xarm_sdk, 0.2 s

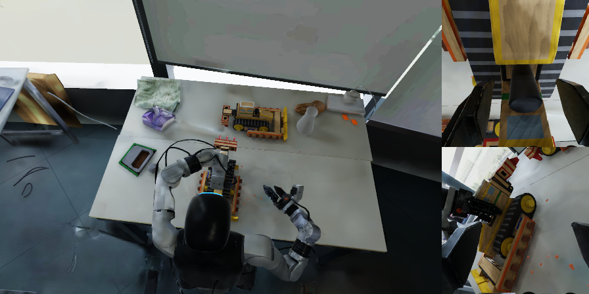R 260 -210 113, 78 61 -16, 31 -59 -74, 81. L 335 -8 88, 26 0 -97, 10 99 3, 56. Camera -153 -39 1107, 51 3 -86, 7 -100 0
right.set_servo_cartesian([259.6, -209.7, 112.8, -102.4, -40.3, -43.7])
right.set_gripper_position(838)
left.set_servo_cartesian([334.6, -7.8, 88.2, 178.5, 15.1, 173.6])
left.set_gripper_position(584)

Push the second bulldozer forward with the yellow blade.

right.set_servo_cartesian([259.5, -209.7, 112.7, -102.4, -40.3, -43.7])
right.set_gripper_position(849)
left.set_servo_cartesian([320.6, -9.9, 96.6, 179.4, 22.3, 174.0])
left.set_gripper_position(580)
